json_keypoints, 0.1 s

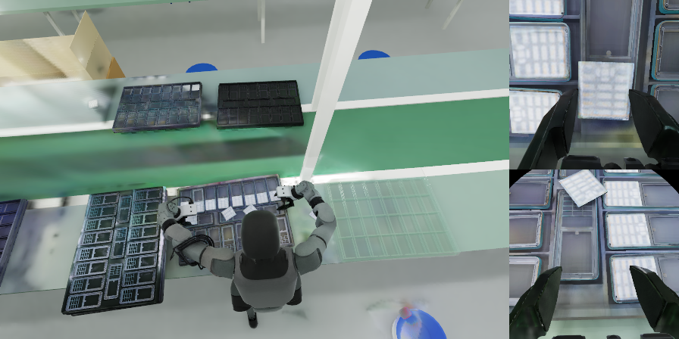R 314 -83 39, -6 71 -71, 100 8 -1, 65. L 255 335 28, 3 -34 -94, -100 -10 0, 46. Camera -150 19 1161, 50 0 -87, -5 -100 -3
{"right": {"points": [322.1, -168.1, 123.5, 271.9, -86.9, 39.3, 356.8, -80.0, 38.4]}, "left": {"points": [251.2, 375.8, 140.5, 221.7, 331.6, 27.9, 287.9, 338.0, 27.6]}}

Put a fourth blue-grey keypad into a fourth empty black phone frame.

{"right": {"points": [322.1, -168.3, 123.3, 271.5, -87.1, 39.0, 357.2, -80.1, 38.2]}, "left": {"points": [249.9, 376.8, 140.0, 222.6, 333.1, 27.4, 283.7, 339.4, 26.9]}}
